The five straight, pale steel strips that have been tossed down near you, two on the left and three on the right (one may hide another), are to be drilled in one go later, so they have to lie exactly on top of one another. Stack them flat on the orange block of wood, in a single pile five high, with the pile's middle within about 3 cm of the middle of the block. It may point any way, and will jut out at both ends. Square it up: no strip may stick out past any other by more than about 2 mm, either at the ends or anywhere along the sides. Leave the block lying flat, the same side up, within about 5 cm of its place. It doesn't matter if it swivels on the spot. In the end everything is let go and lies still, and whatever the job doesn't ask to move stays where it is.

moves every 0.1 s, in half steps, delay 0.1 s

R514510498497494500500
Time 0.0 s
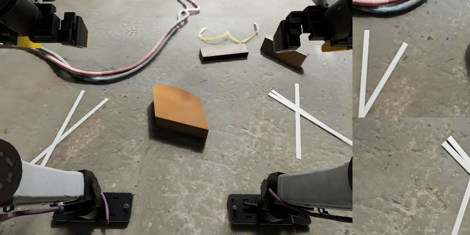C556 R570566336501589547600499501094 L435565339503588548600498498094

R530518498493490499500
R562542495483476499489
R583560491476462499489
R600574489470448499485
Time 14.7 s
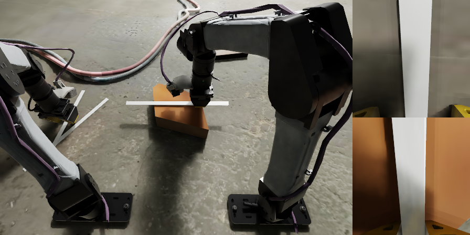C556 R519622347501600501502499600014 L400641337501600495600498492047

L505516509
L505516509
L505516509
L505516509
L505516509
L505516509
R500500500500500500533 L505516509504502498460
R500500500500500500533 L505516509504500498460
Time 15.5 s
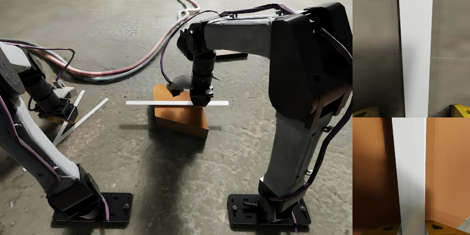C556 R519622347501600501502499600017 L400641337501600496600499492036

R500500500501500498525 L509514505502500497475
R500500500500500500500 L500500500500500500488
R500500500 L500500500500500500488
L501500498500500500488
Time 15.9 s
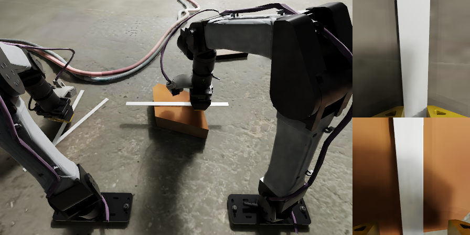C556 R518621347500600501502499600045 L400641338500600497600499492013

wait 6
R500488500 L500488500
R502474501 L500474500
R518452499500510500500 L504440501501502498490
R534436496500520500500 L508406499
R575438488498546499500 L539384502501516498490
R605448483498566499500 L570376504503528500490
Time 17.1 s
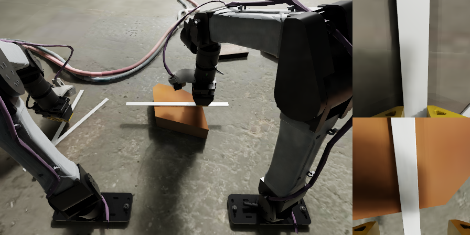C556 R521615347499600502507498600045 L401637337501600495600498492013

R630464477497584498500 L620392500501548498490
R639480469492592497500 L650410493500560497490
R638488466491594498500 L664422489500566497490
R636490469491594498500 L664432481497566498490
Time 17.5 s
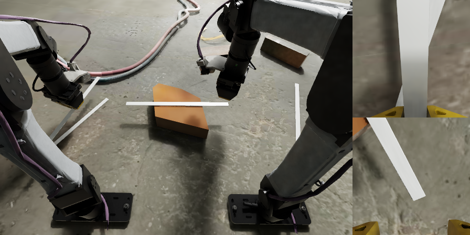C556 R543607345499600504547497588045 L418623340499600498595500468013

R636488469493594499500 L662438482497566498490
R635486471494594498500 L659444482497566498490
R632486471493594499500 L659452485500566497490
R632486471493594499500 L660456491502566497490
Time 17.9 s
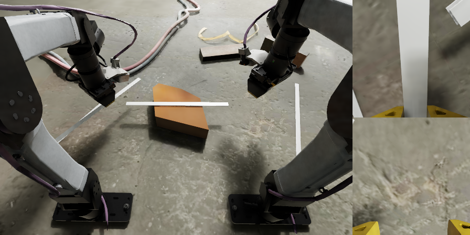C556 R566604341501600503584498554045 L445618339498600495576498435013

R633482477496594499500 L661464496505566497490
R633478482497594498500 L661474499502566497490
R628484486496590499500 L661486499500566497490
R624492485492588501500 L661490499498566499490
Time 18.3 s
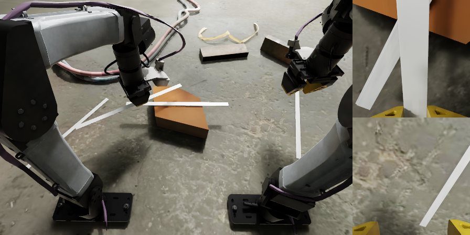C556 R589600336502600503600498507045 L472615338497600498547499412013

R595498488490570503500 L656488498500564497490
R570500489490554503500 L652486497500564497490
R533504493493530502500 L615484496500550497490
R512508497493516502500 L582482496498540499490
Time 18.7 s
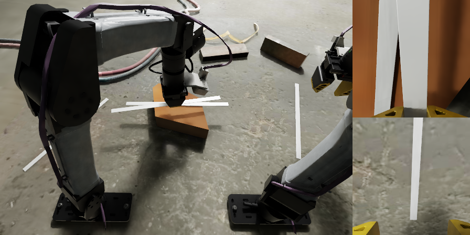C556 R604598334502600502596499471045 L498617339497600499514499401013

R503510500494508501500 L538480494497524500490
R503510502494506501500 L514478495497512500490
R503510502494504501500 L502478494498506499490
R503510502494504501500 L499478494
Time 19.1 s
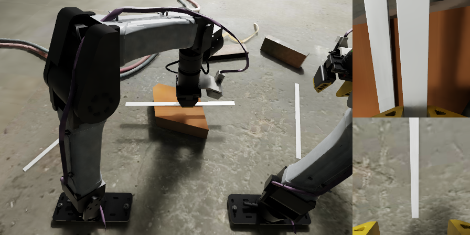C556 R604598333501600501595499467045 L506618339497600499503499400013

R503508502 L501478496
R503504502 L501478496
L502480497
L503482500
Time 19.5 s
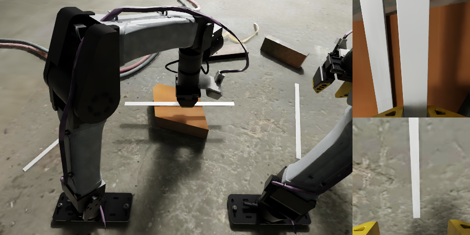C556 R605599334500600499594500466045 L505617338496600498502498400013

L501488498
L501492498
L501494498
L500494500
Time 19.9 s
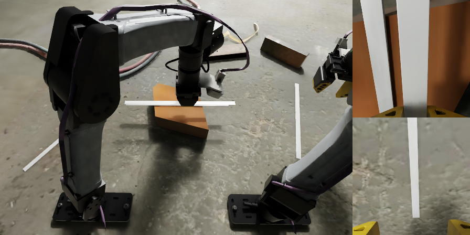C556 R605599334501600499594499465045 L506616338497600498501498400013

L502494501
L502494501
L500494500
L500494500
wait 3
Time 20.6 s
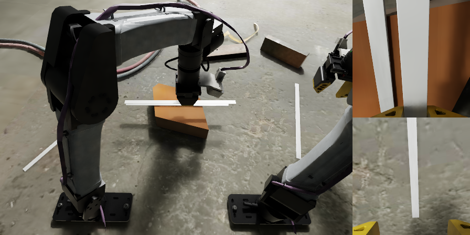C556 R605599334501600498594499465045 L506615338498600498501498400013

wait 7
R502516507 L501508508
R504532511 L500514516499502502490
R509574527501498498500 L501528531
R512610540 L504540544499502504490
R516638548 L501552547
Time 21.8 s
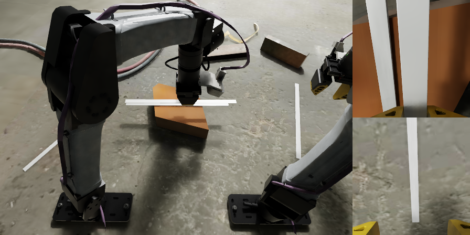C556 R605604335500600497594499466045 L506615339498600499500499400013

R521644552504498498500 L499556540498502506490
R519628543508498496500 L497544526
R517610534509500495500 L498534519
R511582524511500493500 L498526516
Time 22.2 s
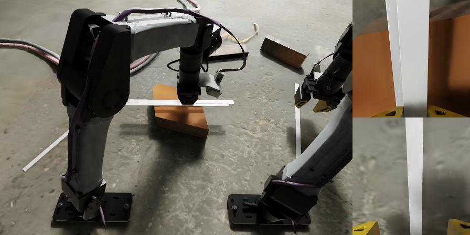C556 R607626340498600495594500467045 L506621343497600497500497400013

R508564519509500495500 L496524512
R506550515508500496500 L493524509
R503544510505500497500 L493524509
R499536504 L491524508
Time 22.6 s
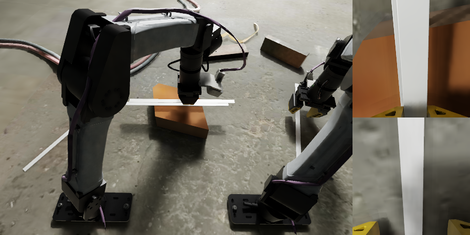C556 R608635342500600498595499467045 L507621344498600498500498400013

R497530500 L491524508
R498520499 L492522507
R497516498 L495514503
R497514495 L497508500
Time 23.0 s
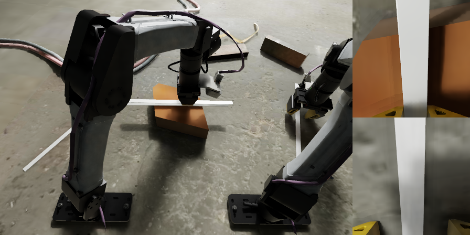C556 R608638343501600499595499468045 L506623345496600498500498400013

R495514493
R493514492
R493514492
R495512493
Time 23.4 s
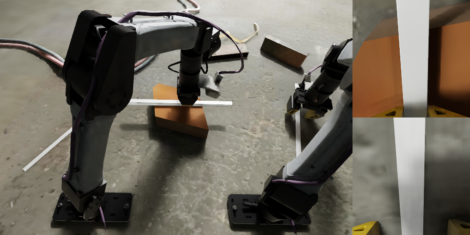C556 R609638343501600499595499468045 L506624345496600498499498400013

R495512493
R495512493
R495512493
R495512493
R495512493
R495512493
R495512493
R495512493
R495512493
R495512493499500502460 L500500500500500500534
R495512493499500502460 L500500500500500500534
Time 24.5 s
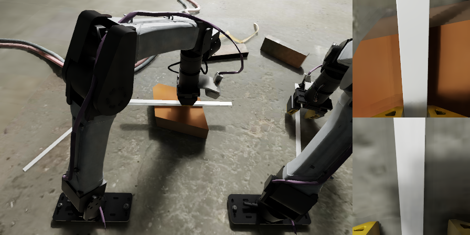C556 R608638343501600499595499468035 L506624345495600498499498400017

R493510492497500500476 L500500500500500500525
R493504492496500502487
R495504491496500502488
R495504491496500502488
R495490493 L500486500
R495476493 L498472499
R494440495 L477452494500494500500
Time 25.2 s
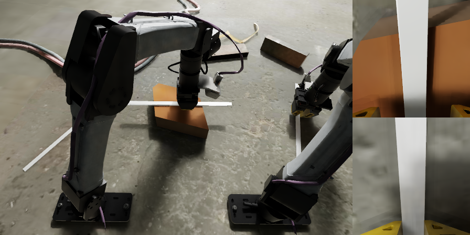C556 R608638343501600500595499467014 L506624345495600497499497400046

R492406494499498502490 L456434491501488498500
R464384494500484500490 L412432479501476498500
R437374496504468498490 L377430469504466495500
R388384491504444498490 L352440458502458497500
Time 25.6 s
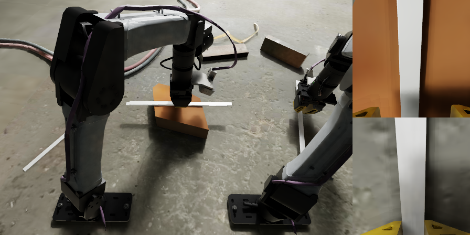C556 R606630343500600497595499470014 L497619343494600496506496400046

R359402489503428500490 L351452460505456497500
R340420481500418500490 L358462460505456497500
R336434473497414500490 L360466461505458497500
R340440471497412500490 L362466465505458497500
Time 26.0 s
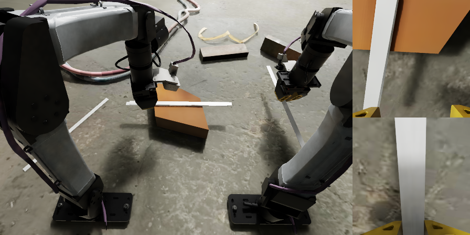C556 R583617344502600500600498507014 L472613336495600495529496404046

R344444472500414500490 L359466463505460497500
R346456473500414500490 L360468459504464498500
R346468473500414500490 L361470454501466498500
R345480478500412500490 L362470453501468498500
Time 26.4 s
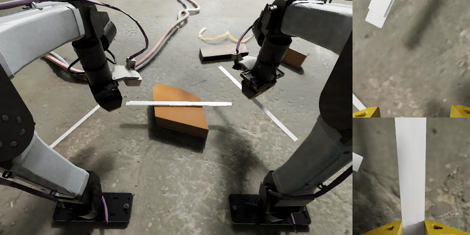C556 R556611342502600500585499553014 L447609332497600496554498416046

R344484482502412501490 L362472453501470498500
R343486489502412501490 L363472451501472498500
R343490496502414501490 L365472452501472498500
R347492497502416501490 L368468460503474500500
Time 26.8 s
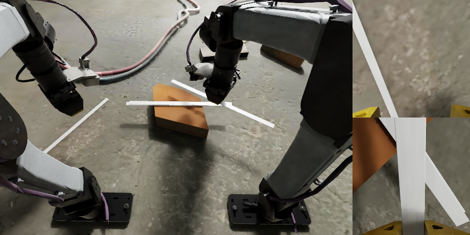C556 R528612340502600500550499587013 L422606324499600495573497432046

R353492497502418501490 L372466469504476501500
R388488496502434501490 L402474479503484500500
R421486497502450501490 L431480484503490500500
R467484497500470500490 L469484491
